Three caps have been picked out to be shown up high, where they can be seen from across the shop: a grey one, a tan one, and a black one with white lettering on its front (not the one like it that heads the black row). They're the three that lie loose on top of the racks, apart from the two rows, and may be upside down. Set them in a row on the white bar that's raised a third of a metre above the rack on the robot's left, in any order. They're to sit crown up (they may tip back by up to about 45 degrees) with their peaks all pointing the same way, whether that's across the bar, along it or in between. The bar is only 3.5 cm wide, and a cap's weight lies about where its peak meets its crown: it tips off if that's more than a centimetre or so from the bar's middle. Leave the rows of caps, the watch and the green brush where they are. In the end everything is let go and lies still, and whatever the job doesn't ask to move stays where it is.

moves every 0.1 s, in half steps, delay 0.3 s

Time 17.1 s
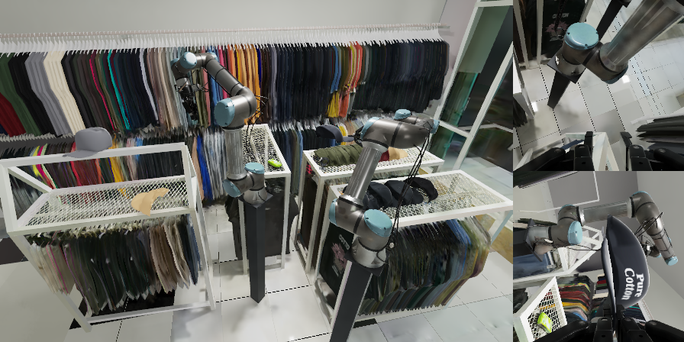C532 R627649595400502503499402521007 L412616584529588462487464408033

R270470485472454520493 L659498490501432496500
R269480490477458521493 L658500488500430494500
R268490494479462522493 L658502488497430490500
R268500494481466522493 L658504486497430488500
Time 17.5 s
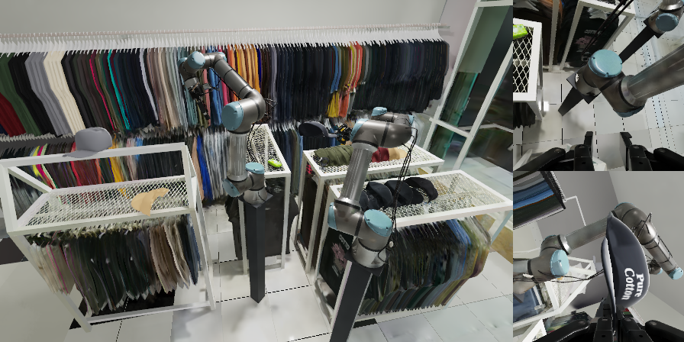C532 R603645594401494485501405532007 L429615583537588472510466407033

R268506492483470521493 L658504486494428485500
R273512487482472517493 L657506484493428483500
R277516479484474517493 L657506484490428480500
R297520476485478512493 L643508484490434480500
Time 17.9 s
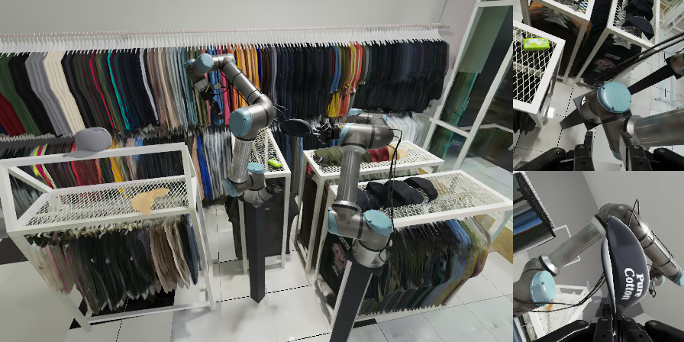C532 R572643593407482469504409542007 L450615581548587486539464415033

R317520473486480510493 L628508484490440480500
R350520472488484508493 L590506488491458484500
R377518475491486506493 L558506493495472489500
R416514481493490504493 L532504496496486493500
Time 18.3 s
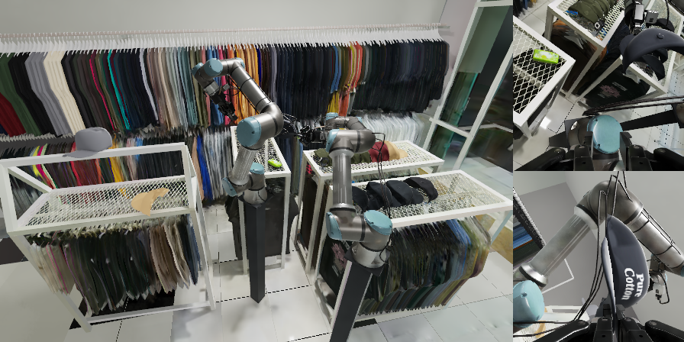C532 R546645590412474461505412548007 L469616579557582498559458431033

R447510487497494503493 L516502498497492497500
R471506493 L508502500
R485504498 L504502499
R492504500
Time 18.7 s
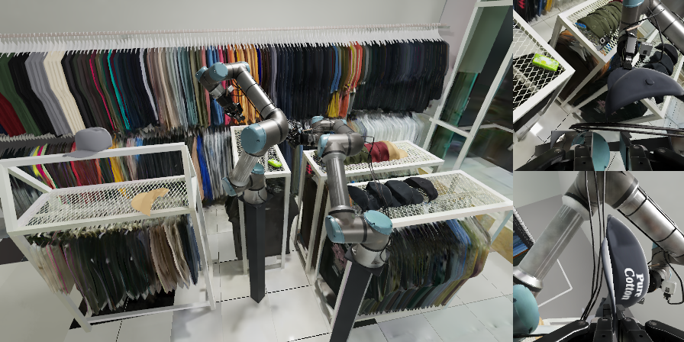C532 R532646588415470457504414551007 L475616578560580503564454439033

R496502501
hold
hold
hold
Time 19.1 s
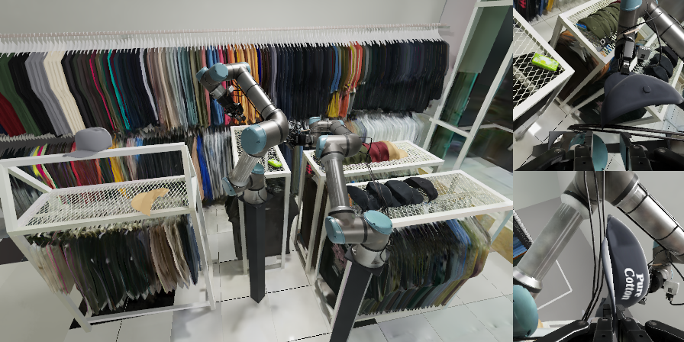C532 R531647587415470457504414552007 L476616578560580503565453440033

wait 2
L510520499
L523538500502496499500
L539564500504494499500
L551582499504492499500
L556586501504492499500
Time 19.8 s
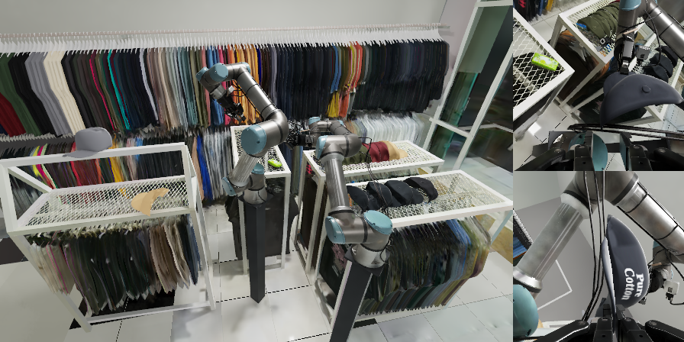C532 R530647587415470457504415552007 L476618578560580503565453440033

L559586503502494499500
L552574502
L545562505
L534546503500500500468
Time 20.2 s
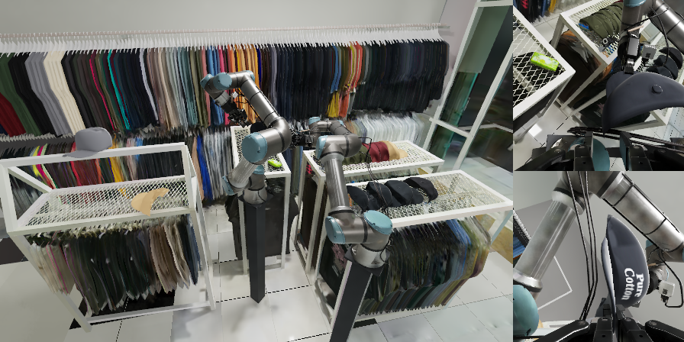C532 R530647587415470457504415552007 L481626578560580506566454441033

L526534503500500500468
L517520502500500500468
L511512501
L506506500502500499482
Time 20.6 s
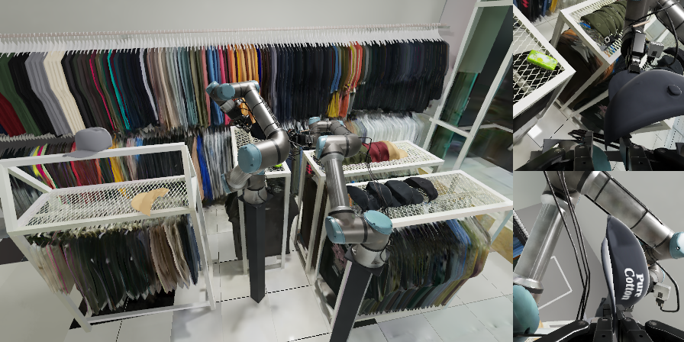C532 R531647587415470457504415552007 L487634579560580507567454441032

L504504499500500500492
L504502499499500498492
L504500499499500498492
hold
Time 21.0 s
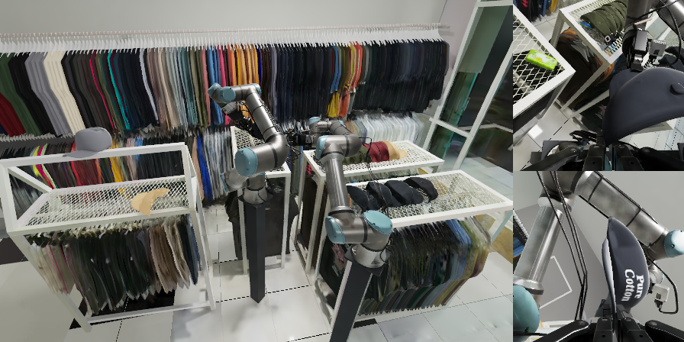C532 R531647588415470457504415552007 L488636579560580507567455441008

hold
R496500499
R496500499
R496500499
R496500499
R496500499
R496500499
R496500499
R498500499500500500528
R498502501500500500528
R500502500500500500528
R501502502500500500528
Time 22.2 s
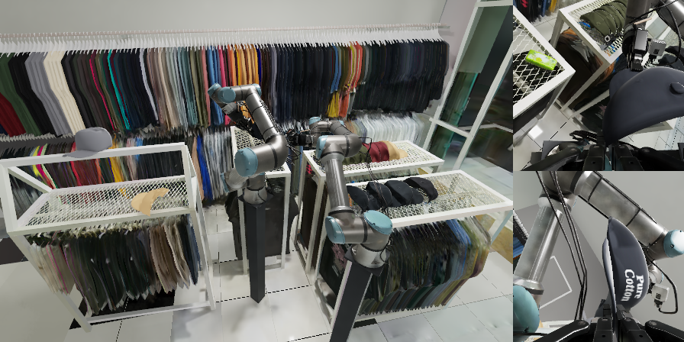C532 R531647588415470457504415552007 L488636579560580507567455441008

R517508508500500500516 L490496494500498500493
R534514518 L478494489500498500493
R563524533 L442486491504512507493
R587534547 L409478493508528514493
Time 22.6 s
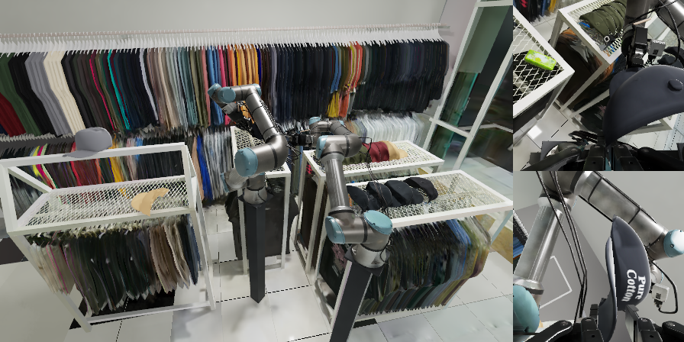C532 R531647588415470457504415552034 L489636579560579507567454441007

R601540552500500500534 L362474510515556525493
R606542554500500500534 L327472526519580532493
R596538549500500500540 L299476538520598536493
R586534543498500499540 L282478544518608535493
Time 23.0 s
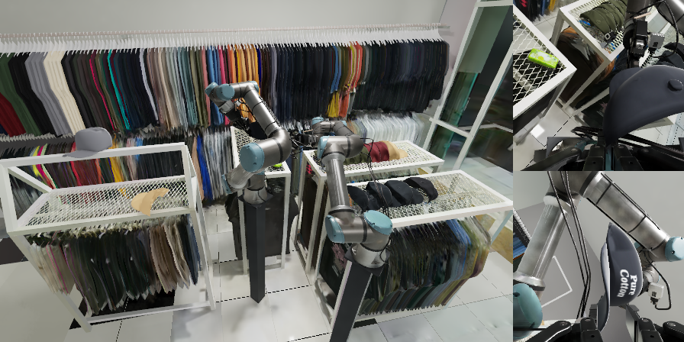C532 R539649592415470457504414552034 L481634578558582504564458436007

R560526531498500499539 L271484543513616532493
R539518521498500501523 L264488541508622529493
R522512513500500500515 L262492533500630523493
R510508506500500500514 L259492528493636519493
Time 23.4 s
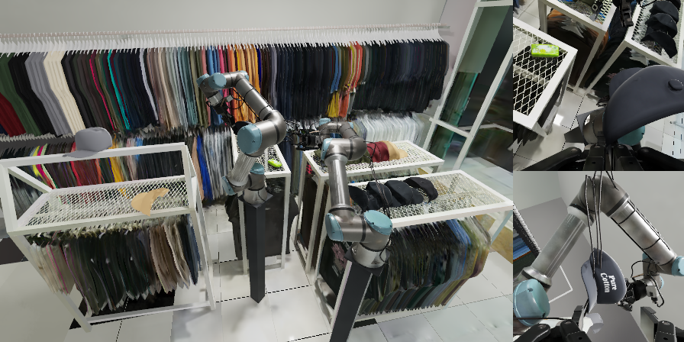C532 R550653597415470457504415552073 L457631583544589491537472411007

R505506503 L259490521483642513493
R502506501 L258488518475646509493
R501506502 L258480518467648501493
R501504502 L259474521459648494493
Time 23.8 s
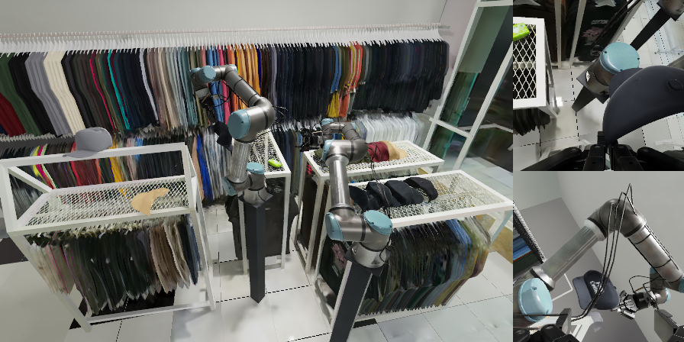C532 R553654598415470457504415552088 L432630586527593474495474403007

L261468529449646487493
L263462537441644481493
L267460548433638475493
L267458559425634468493
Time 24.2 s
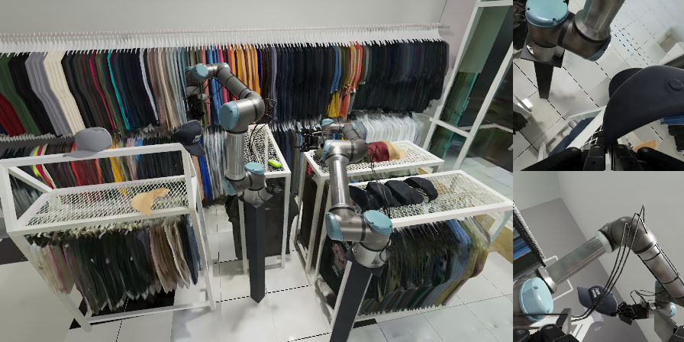C532 R553655599415470457504415552088 L400628588499587451436462433007

L279482566418622458493
L291508569412610449493
L325544558416586444493
L353572546422564442493
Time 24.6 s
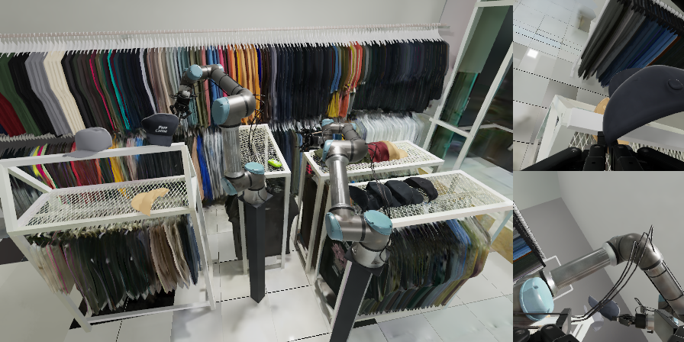C532 R553655599415470457504415552088 L375624593477575438410459484007

L389580532434544447493
L415580521446530454493
L443560513463518469493
L465540507478510479493
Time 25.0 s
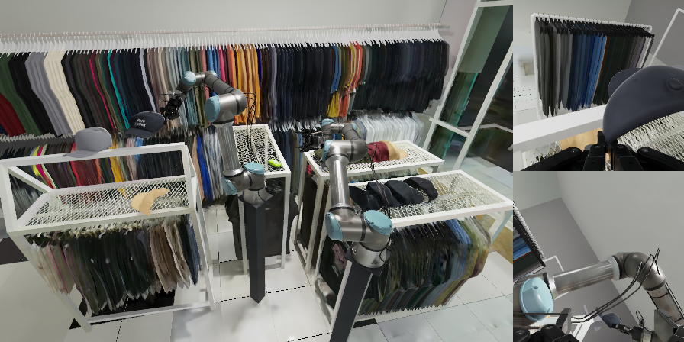C532 R553655599415470457504415552088 L353628600464557426407483532007

L480522503489506489493
L490510501495502495493
L494504500
hold
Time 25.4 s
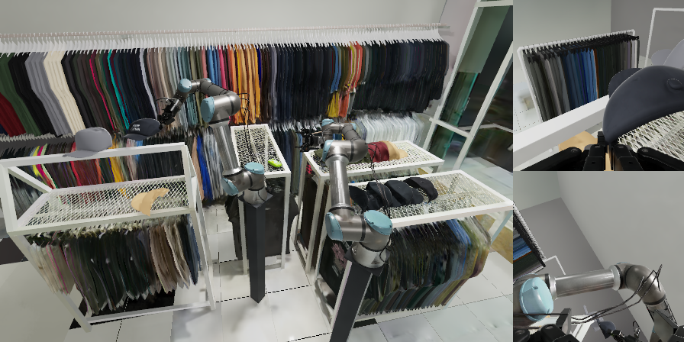C532 R553655599415470457504415552088 L345636602465549420409504542007

hold
hold
hold
hold
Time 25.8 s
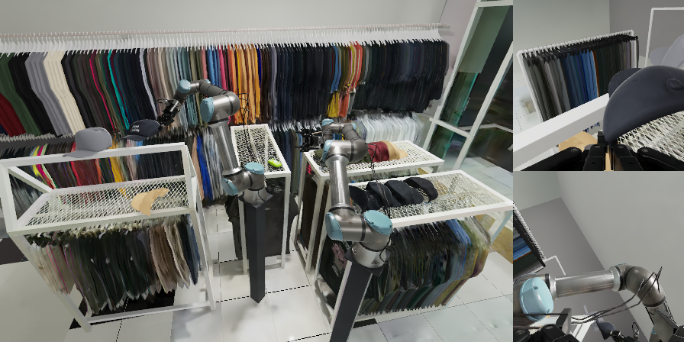C532 R553655599415470457504415552088 L344637602465548419410506542007

hold
L487502476
L475506455498502501493
L459510424496504499493
L447512402494504500493
L442514391494504500493
L441514388494504500493
L449518402494502500493
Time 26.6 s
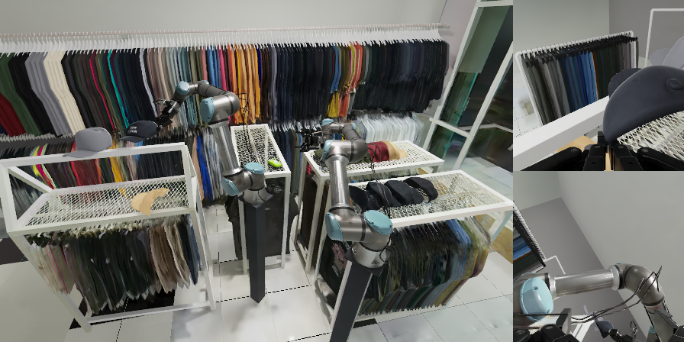C532 R553655599415470457504415552088 L341638598465547419410506543007

L456522414
L472526441
L481530462
L490526480498502501520
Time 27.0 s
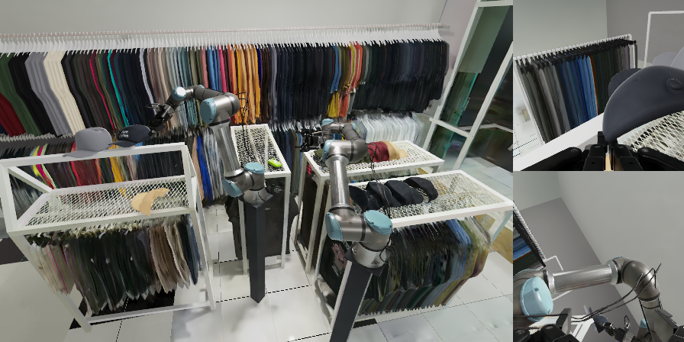C532 R553655599415470457504415552088 L334640585464545418410507544007

L497520488500502500520
L498514494500502500520
L501508498500500500520
L501504498500500500510
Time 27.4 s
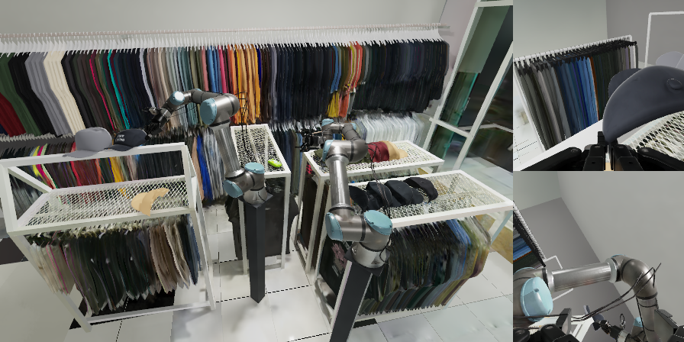C532 R553655599415470457504415552088 L331643579463544418411508544007

hold
hold
hold
hold
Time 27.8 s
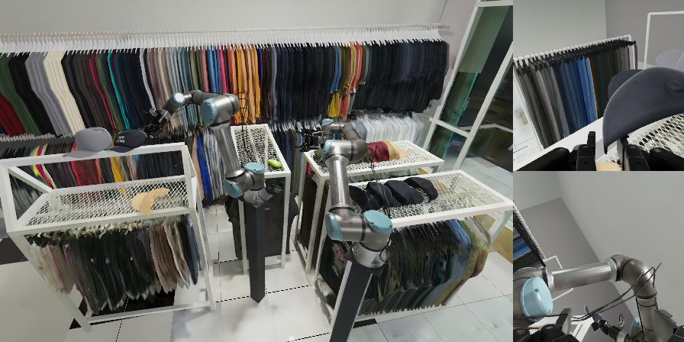C532 R553655599415470457504415552088 L331644579463544418411507544027

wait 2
L510498522
L520500542
L548496572502500493500
L574494596505500488500
L606480565518502466500
L634468528532502448500
L630454467556504437500
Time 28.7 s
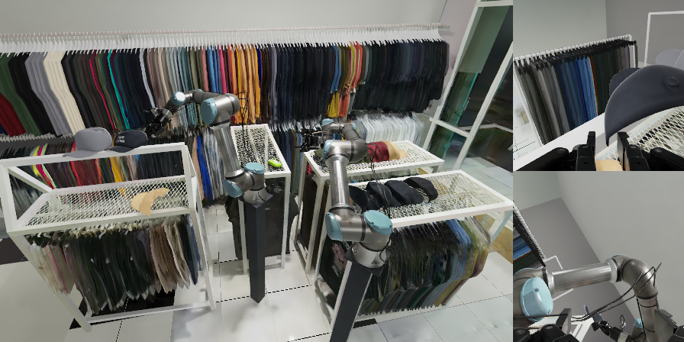C532 R553655599415470457504415552088 L335644584464545418411508544027

L619446418577506434500
L589452377596508447500
L565462350609510460500
L541492338611516480505
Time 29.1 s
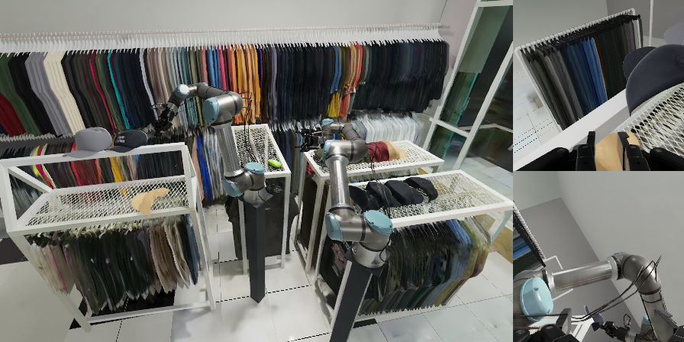C532 R553655599415470457504415552088 L348641586473560424413519546027

L525518332609518498505
L512550335599528515506
L504574339588536526506
L497598350573552538500
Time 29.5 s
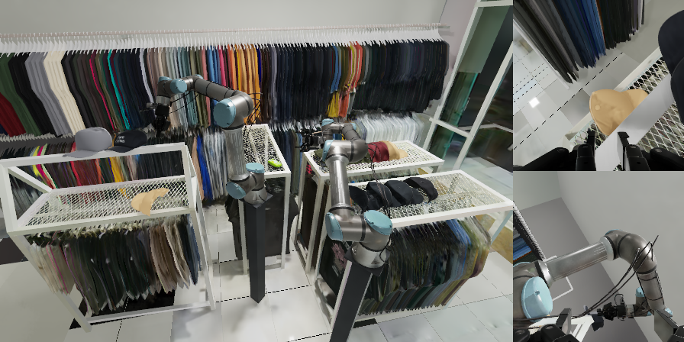C532 R553655599415470457504415552088 L357637569487590458418514555027

L493614357561562548500
L482628366547574558500
L476634372538582564500
L469638376528588571505
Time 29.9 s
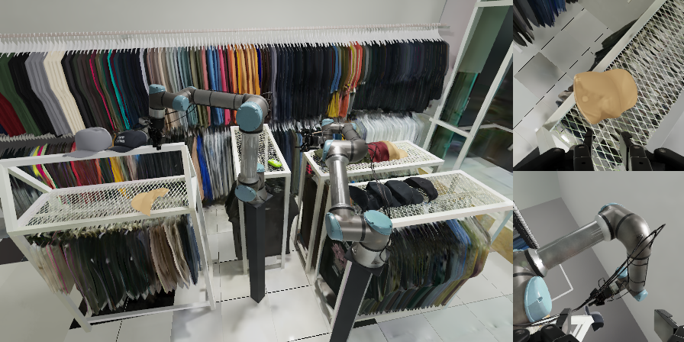C532 R553655599415470457504415552088 L357646550477597497426484566033

L463642377520590575505
L461646380509588580505
L464650383500586583505
L472658389486584587500
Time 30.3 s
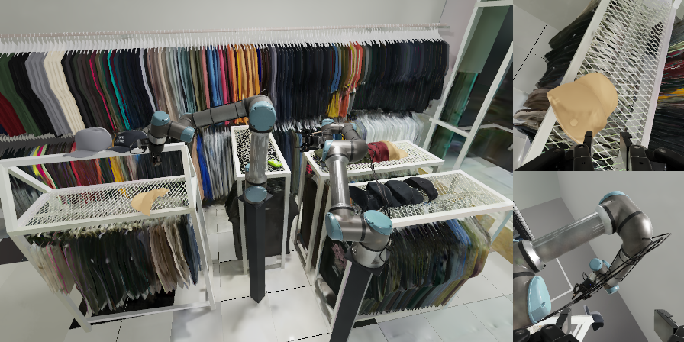C532 R553655599415470457504415552088 L354662534458587526458456579033

L480664396474580588500
L493674406462576589500
L505680418454574589500
L515678434448566584500
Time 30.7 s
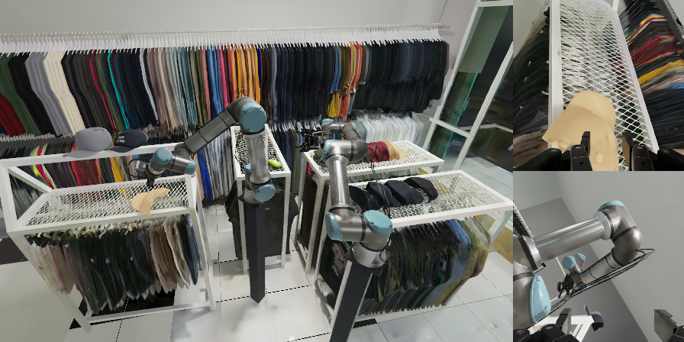C532 R553655599415470457504415552088 L349682519443567547512450586038

L525672446447562581500
L527650462450550569500
L528628474456542560500
L523590486468528542500
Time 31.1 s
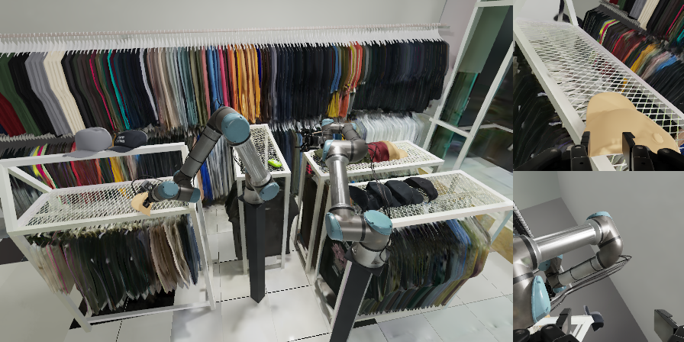C532 R553655599415470457504415552088 L349701510437556553548474584038

L516558491480518526500
L510534497489510513500
L504518499495506505500
L502510499
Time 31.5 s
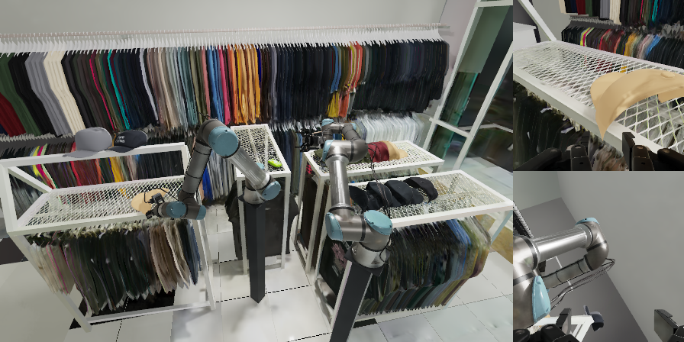C532 R553655599415470457504415552088 L352716506433549555565504576038

L500506500
L500504500
hold
hold
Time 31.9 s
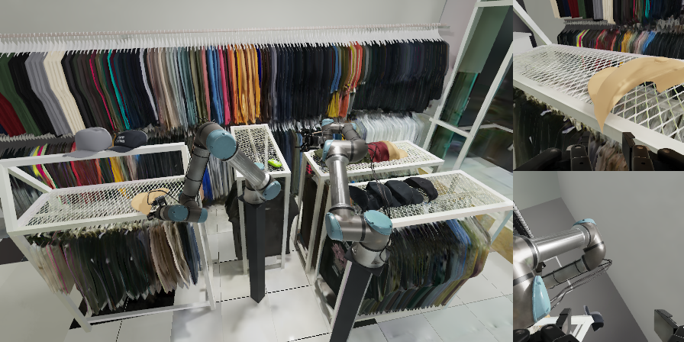C532 R553655599415470457504415552088 L353719506433548556568509573038

hold
hold
hold
L484508510498498501500
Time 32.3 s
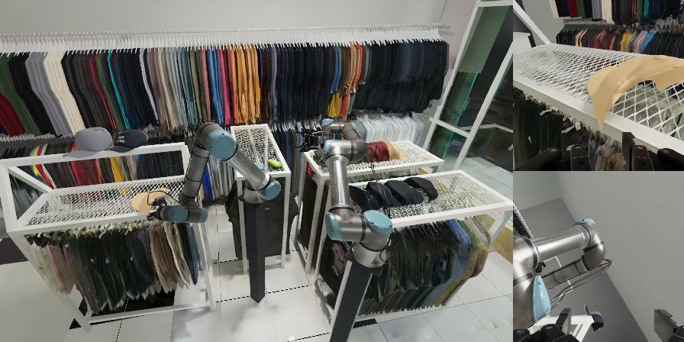C532 R553655599415470457504415552088 L353720506433548556568509573038

L468516521
L448528537496498499500
L432536549494498500500
L429542552
L432544554
L442538547
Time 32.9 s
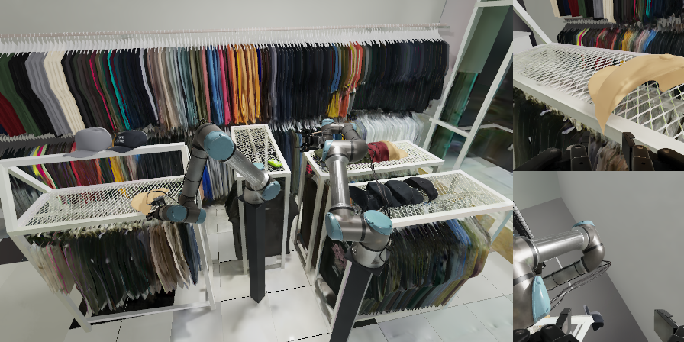C532 R553655599415470457504415552088 L348722508433549555567510573038

L451534540
L466524528
L478516518
L489508511
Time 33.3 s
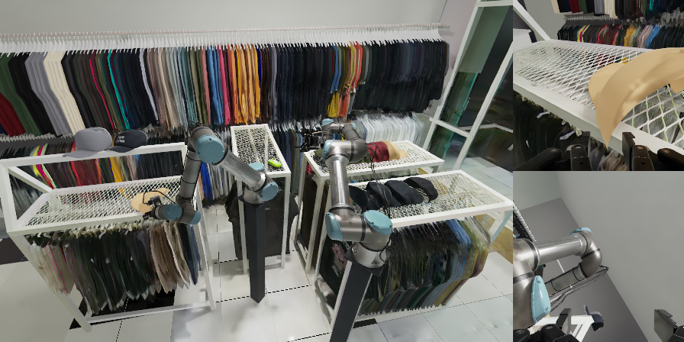C532 R553655599415470457504415552088 L341727514432550554567511574038

L493504506
L497502503
hold
hold
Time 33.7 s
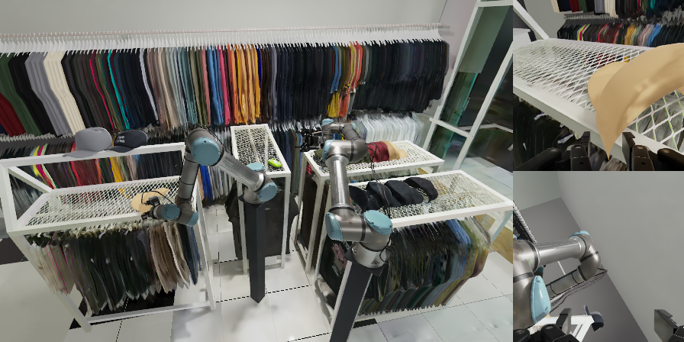C532 R553655599415470457504415552088 L338728516432550554567511574038

hold
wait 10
L499502502502500499462
L497504505502500499462
L497504505502500499462
